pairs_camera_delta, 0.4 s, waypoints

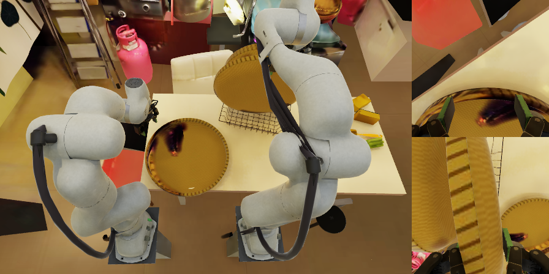R 263 -285 1002, -4 43 90, -19 88 -43, 53. L -290 -47 1256, -4 49 87, 55 -72 42, 87. Camera 1193, 2 -48 -88

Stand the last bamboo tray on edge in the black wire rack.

R: position x=+15 y=-16 z=+5 rotation rx=-0.5 ry=+3.1 rz=+2.3 grip=-40 | L: position x=+6 y=+2 z=+14 rotation rx=+0.3 ry=+1.1 rz=-0.4 grip=+1
